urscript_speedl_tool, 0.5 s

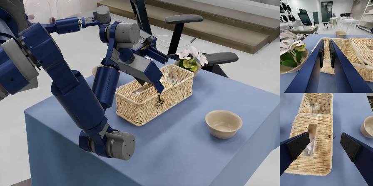R 39 581 983, 41 79 46, 74 0 -67, 71. L 93 586 1187, 80 25 -55, -57 0 -82, 11. Camera 715, 0 53 85, 100 0 0

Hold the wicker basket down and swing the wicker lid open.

speedl(in_tool([0.002, 0.000, 0.049, -0.03, 0.01, 0.05]), a=5) # right
rq_move(45) # right
speedl(in_tool([-0.018, -0.006, 0.009, -0.03, 0.00, 0.01]), a=5) # left
rq_move(227) # left
